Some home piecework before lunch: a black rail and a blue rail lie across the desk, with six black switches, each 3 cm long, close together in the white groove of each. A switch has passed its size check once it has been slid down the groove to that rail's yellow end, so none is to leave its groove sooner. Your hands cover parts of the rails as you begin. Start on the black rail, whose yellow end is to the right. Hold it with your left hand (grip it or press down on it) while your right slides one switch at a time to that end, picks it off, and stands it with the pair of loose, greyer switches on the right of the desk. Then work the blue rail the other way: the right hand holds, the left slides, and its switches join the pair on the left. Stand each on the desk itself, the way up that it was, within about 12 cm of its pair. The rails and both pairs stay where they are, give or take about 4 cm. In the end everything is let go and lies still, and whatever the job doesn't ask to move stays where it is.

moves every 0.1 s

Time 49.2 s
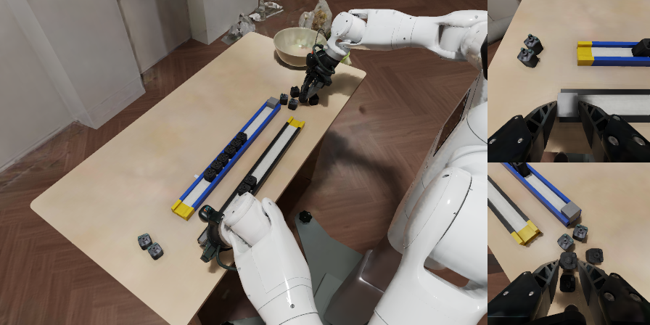C552 R556693477457590490477499597030e642609436 L477696335458587526553500585033e532630245

R500510499
R500509499
R500509499
R500509499
R500508499
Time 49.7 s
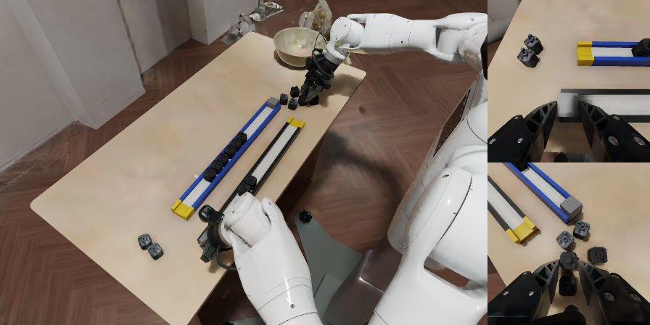C552 R556696477457590490477500597030e641610435 L477696335458587526553500585033e532630245

R500505499
R500502499
hold
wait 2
R500501500500500500514
R500499500500500500513
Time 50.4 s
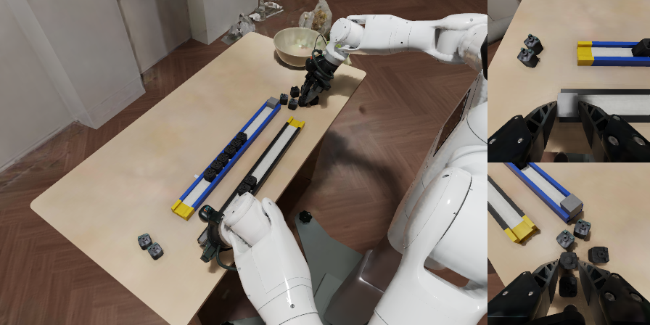C552 R556697477457590490477500597036e641610435 L477696335458587526553500585033e532630245

R500491500500500500511
R500483500
R495477493
R490477483
R485485474500494501509
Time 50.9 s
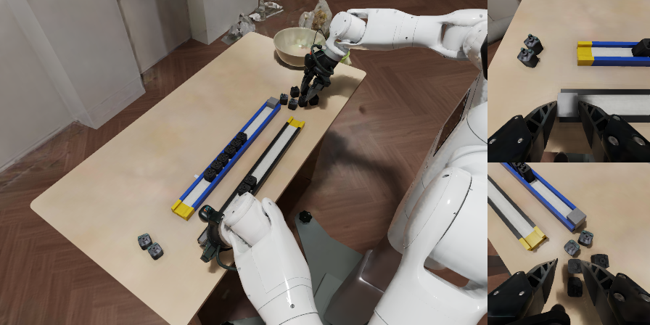C552 R553689472458590489475500597044e643608435 L477696335458587526553500585033e532630245

R485493472500489500509
R484497470500489500505
R480497467500491501500
R482498467500492500500
R482498466500492500500
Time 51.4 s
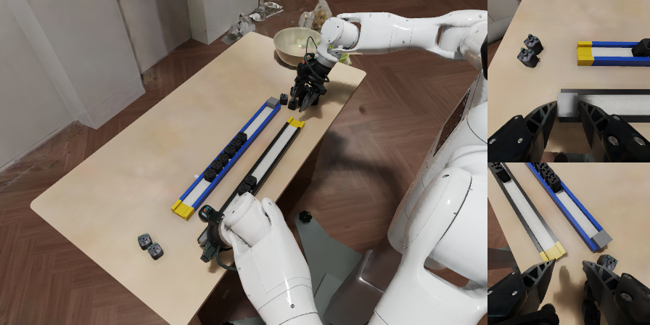C552 R547688458460590483462500592050e641608436 L477696335458587526553500585033e532630245

R481498466500491501500
R481498466500491501500
R482498467500492500500
R481498466500492500500
R481498466500491500500
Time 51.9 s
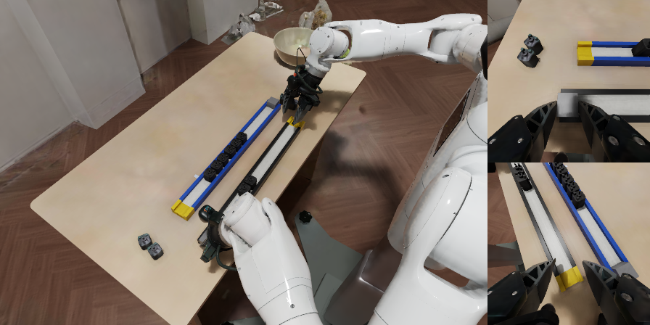C552 R537688440463590477447500585050e636611436 L477696335458587526553500585033e532630245

R481498466499491501500
R481497466499492501500e484511497
R482498466500492500500e483512496
R481499463499491500500
R482499464499491500500
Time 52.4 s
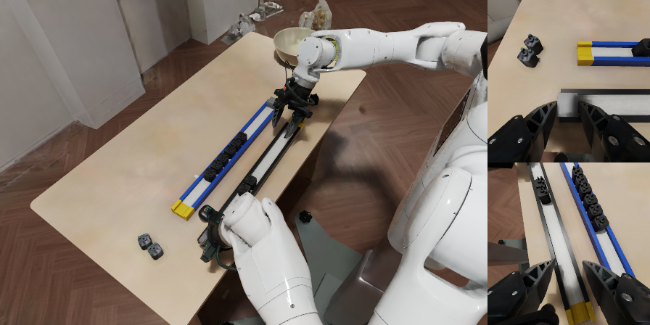C552 R528688423467590472436500576050e627615434 L477696335458587526553500585033e532630245

R481497466500492501500
R481497466500492501500
R481498465500491500500
R482498466500491500500
R481497467500492500500
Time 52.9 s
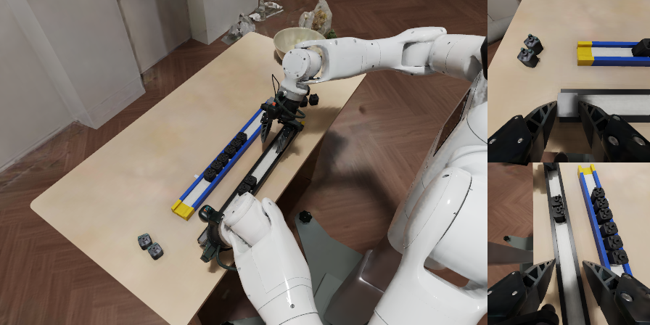C552 R520687407471590467425500566050e617618432 L477696335458587526553500585033e532630245

R481497467500492500500
R482497469500492501500
R485498474500493501500
R489499480500495500500
R493499488
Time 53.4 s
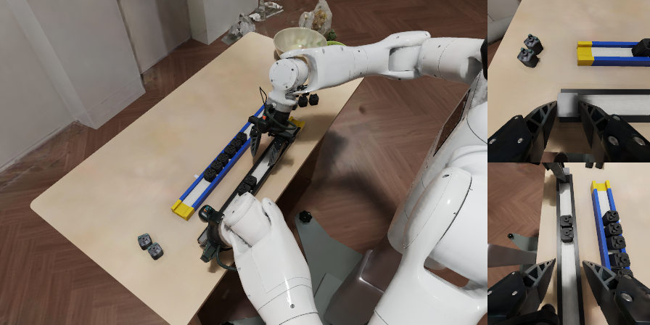C552 R513687394474590464418500558050e607619429 L477696335458587526553500585033e532630245

R494498491500498500500
R494499491500498500500
R494499490500497500500
R495499492
R496499493500498500500
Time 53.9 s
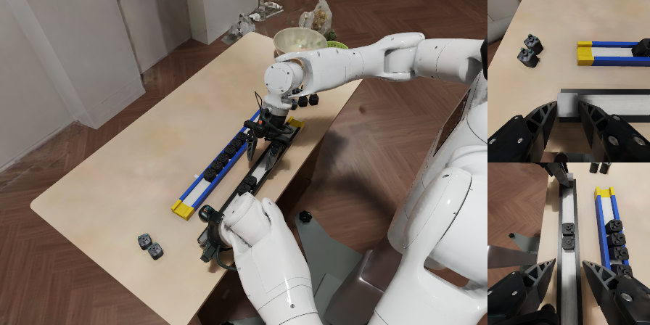C552 R510687389476590463416500555050e603619428 L477696335458587526553500585033e532630245

R496499494
R496499494500498500500
R496499494
R497499496
hold
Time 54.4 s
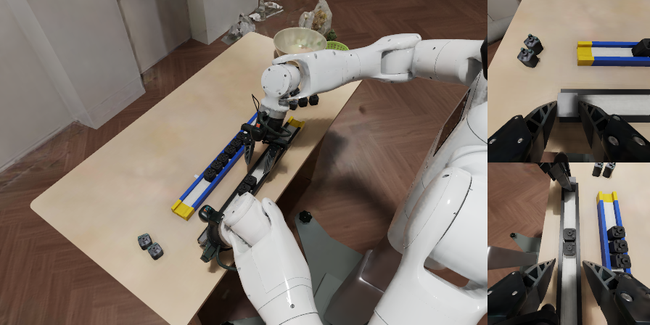C552 R509686386477590462415500553050e601619427 L477696335458587526553500585033e532630245

hold
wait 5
R496507495
R492514489
R492518484
R493518484
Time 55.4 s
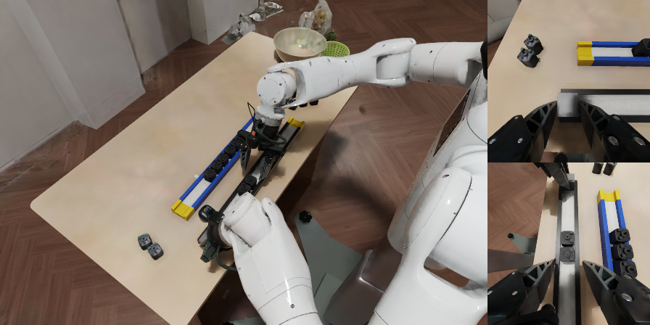C552 R506691383476590463415499553050e598621424 L477696335458587526553500585033e532630245

R496511490
R498505494
R499502498500500500473
R500501499500500500473
R501501500500500500484
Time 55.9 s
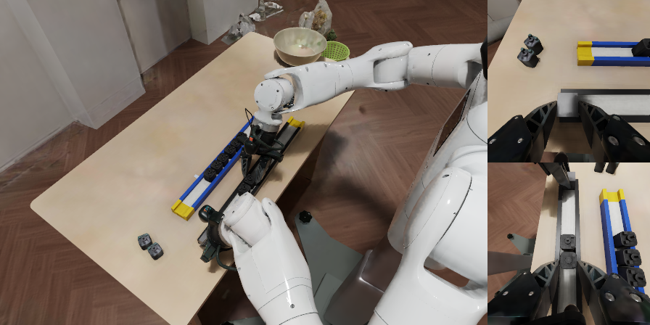C552 R505693381477590463415500553031e596622423 L477696335458587526553500585033e532630245

R501501500500500500493
R501501500500500500493
R500500500500500500493
R501499501500500500470
R502498503
R509498514
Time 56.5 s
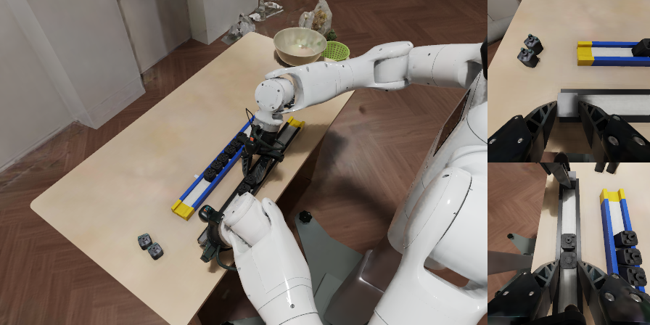C552 R505693381477590463415500553030e596622423 L477696335458587526553500585033e532630245

R514498524
R518499531
R519500532
R520500532
R520500533
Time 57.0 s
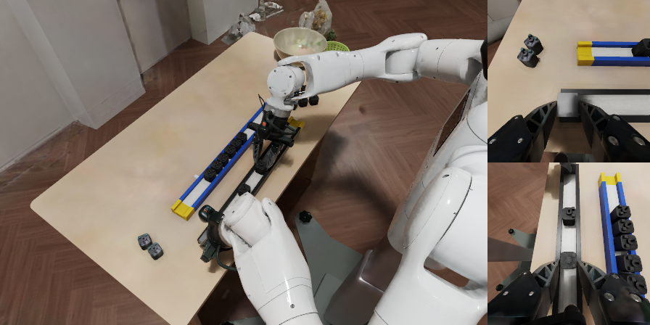C552 R514693396477590463415499552030e607620429 L477696335458587526553500585033e532630245

R520500533
R520500533
R520499532
R520499532
R520500533
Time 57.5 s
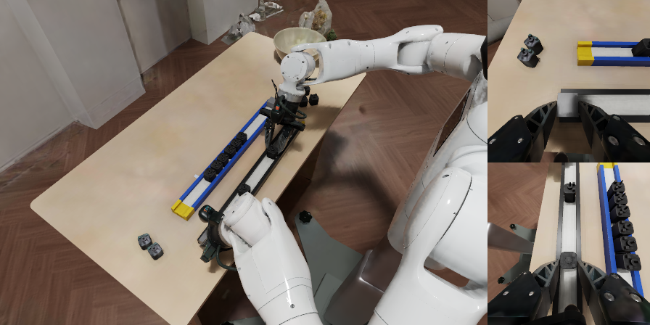C552 R523693410477590463415499552030e615617433 L477696335458587526553500585033e532630245

R520501533
R520500533
R520500533
R520500533
R520500533
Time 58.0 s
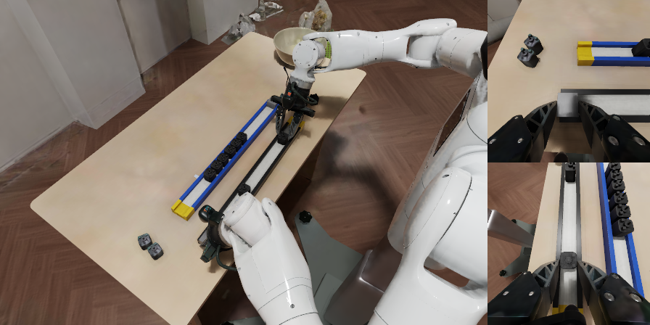C552 R534693427477590463415500552030e623613435 L477696335458587526553500585033e532630245

R520499533
R519499533
R519499533
R519499534
R517499531
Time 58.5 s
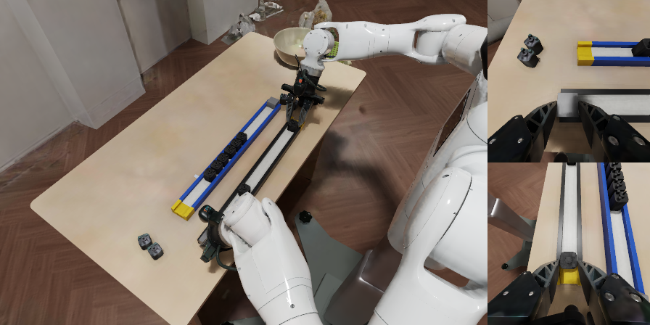C552 R543693441477590462414500552030e628611436 L477696335458587526553500585033e532630245

R515499527
R509499517
R503493508
R500486502
R499475501
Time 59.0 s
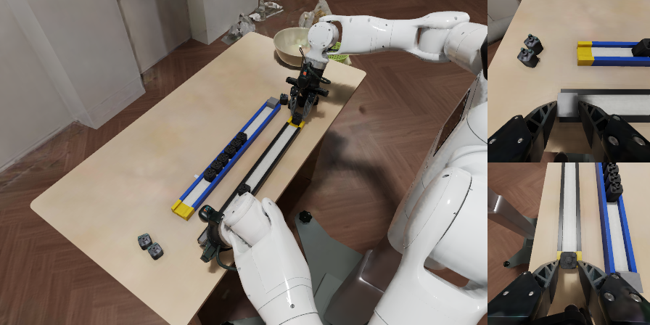C552 R547690447477590463415500553030e629609437 L477696335458587526553500585033e532630245

R499467501
R498477502
R498490502
hold
hold
R503499503500503500490
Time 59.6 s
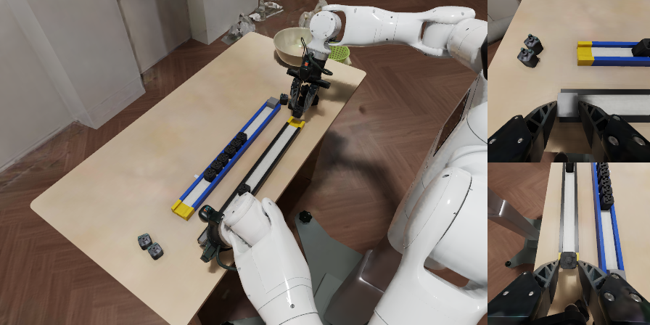C552 R547683448477590463415500553030e632607437 L477696335458587526553500585033e532630245

R506499506500507500490
R512500510500513500490
R517501512500517500490
R520502514500518500490
R521502514500518500490
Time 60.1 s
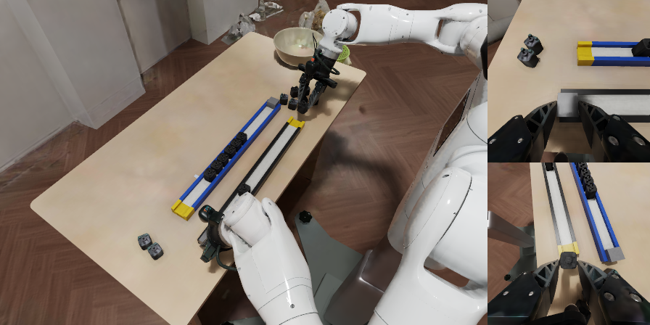C552 R552683453467590471432499574030e641605437 L477696335458587526553500585033e532630245

R521502514500518499490
R521502514500518499490
R519502513500518500490
R519502512500518499490
R517504510500518499490
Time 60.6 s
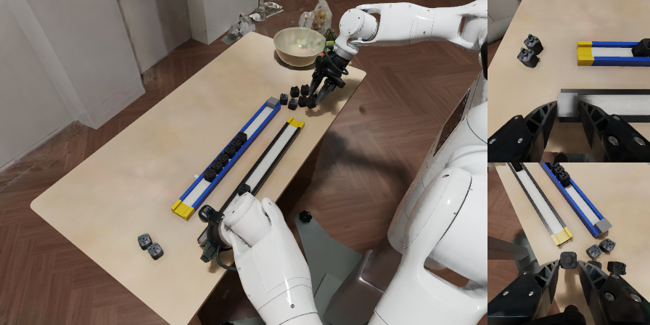C552 R560683460459590483461499592030e653601434 L477696335458587526553500585033e532630245

R514504509500518500490
R516512509499513499490
R517517509500508499490
R511513506500504499490
R506514502
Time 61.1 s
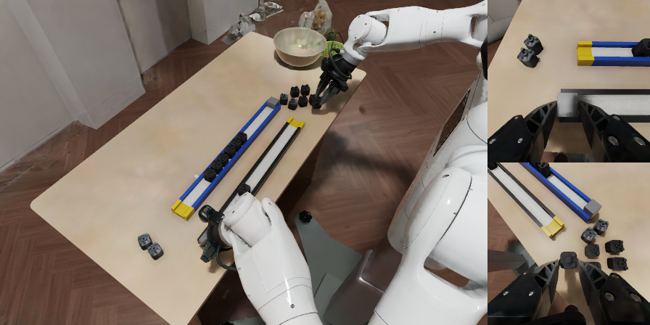C552 R566688464457590490477500597030e657599433 L477696335458587526553500585033e532630245

R501515501
R501516499
R500513498
R500511499
R500509499
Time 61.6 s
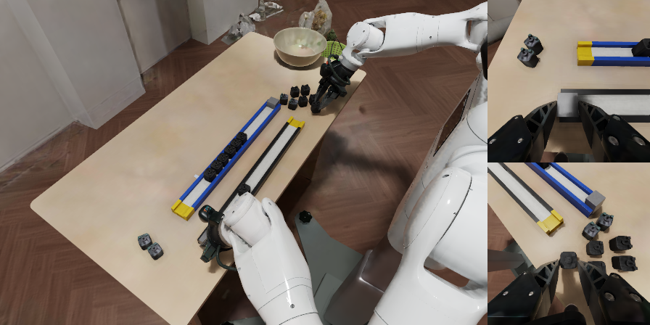C552 R566693464457590490477500597030e656601433 L477696335458587526553500585033e532630245

R500508499
R500509499
R499510499
R500508499
R499504499
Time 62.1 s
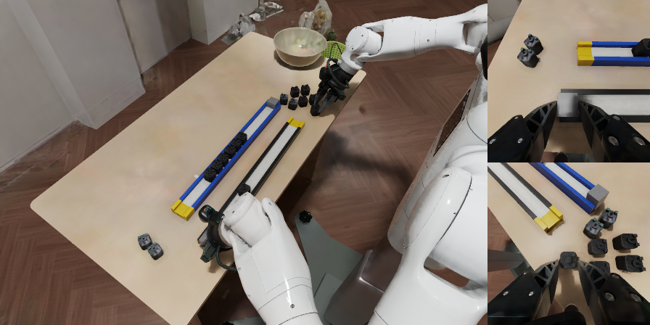C552 R567697464457590490477500597030e655602433 L477696335458587526553500585033e532630245

hold
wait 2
R500500500500500500514
R500499500500500500513
R500491500500500500511
R500483500
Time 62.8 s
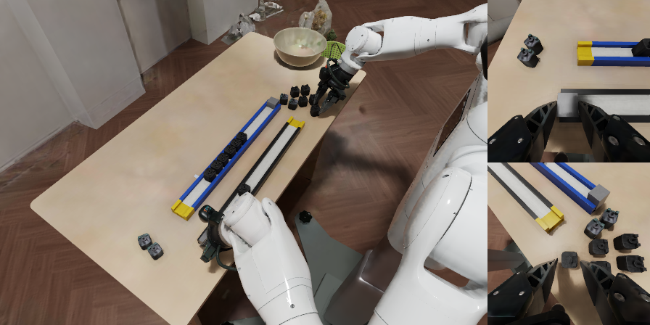C552 R567695464458590490477500597042e655602433 L477696335458587526553500585033e532630245

R493477493
R487477485
R482484477500495501509
R481492475500490501509
R478497472500490501505
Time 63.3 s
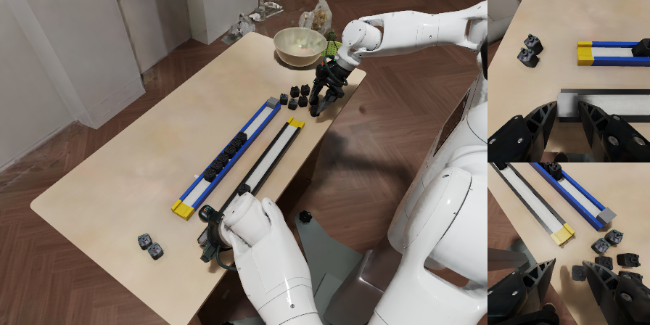C552 R561689456458590488471500596050e656601433 L477696335458587526553500585033e532630245

R476498470500491501500
R476498469500492500500
R477498469500492500500
R476497469499491501500
R477498469499492501500
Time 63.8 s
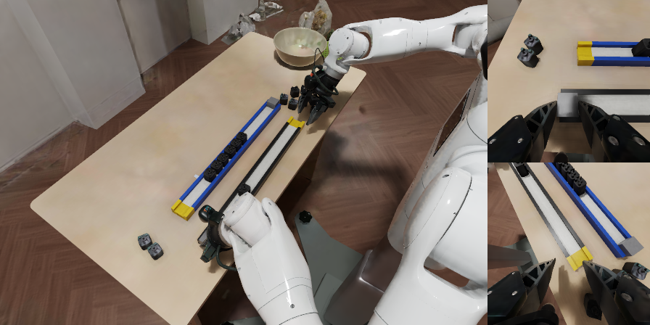C552 R549688441461590481456500590050e648606435 L477696335458587526553500585033e532630245

R476498469500492501500
R476498469500492501500
R476497469499492500500
R477497469500492500500
R476497469500492501500e478514499
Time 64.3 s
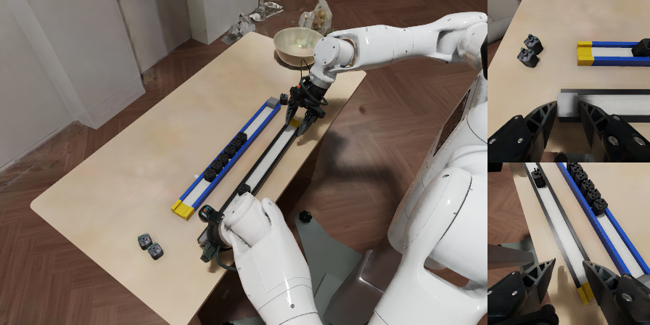C552 R538688426464590477445500584050e639610435 L477696335458587526553500585033e532630245

R477497468499492501500e478513498
R477499468499492500500
R478499470500492500500
R476497470500492501500
R477498470500492501500
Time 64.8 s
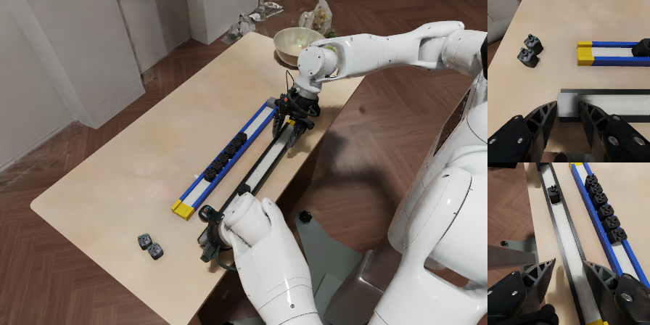C552 R528688411467590471434500575050e627615434 L477696335458587526553500585033e532630245

R477498469500492500500
R477497469499492500500
R476497470499492501500
R477497471500492501500
R477498470500492500500
